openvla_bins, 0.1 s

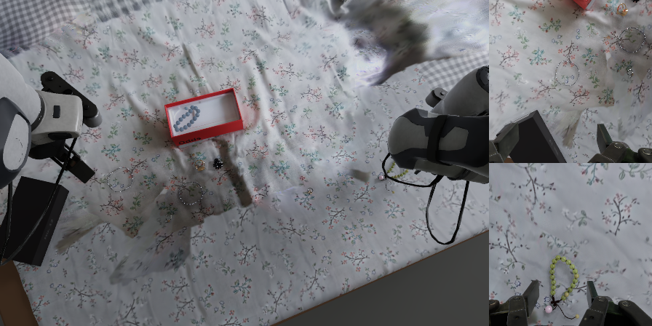R 384 -2 929, 0 36 93, 79 57 -22, 59. L -336 2 768, 0 36 93, 78 58 -23, 88. Camera 912, 0 -36 -93

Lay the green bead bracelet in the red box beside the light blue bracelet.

128 129 131 128 128 128 173 128 128 128 128 128 128 255
